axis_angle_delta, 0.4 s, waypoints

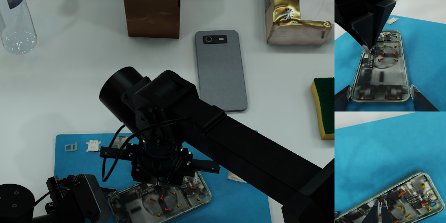R 329 -7 23, 0 0 -100, -16 -99 0, 4. L 276 52 13, 38 -83 -41, -91 -41 0, 73. Camera 3 0 860, 47 -2 -88, -1 -100 2

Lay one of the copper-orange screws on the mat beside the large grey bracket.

right position: 0.0 -0.1 2.6; rotation: -0.53 0.25 0.81 0.6; gripper: 0.0
left position: 0.0 0.0 0.0; gripper: 6.1
